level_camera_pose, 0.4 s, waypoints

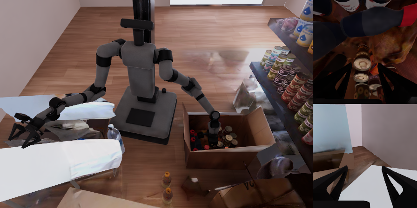R -640 749 450, -46 11 -88, -89 0 46, 89. L 414 1226 740, 8 100 1, 4 -2 100, 68. Base. Camera 1347, 0 74 68, 100 0 0
R340687363454511412411500546089 L603806435508600501504498600068 B500500500

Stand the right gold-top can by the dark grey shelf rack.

R340687362454511412411500546089 L604814434508600500504499600068
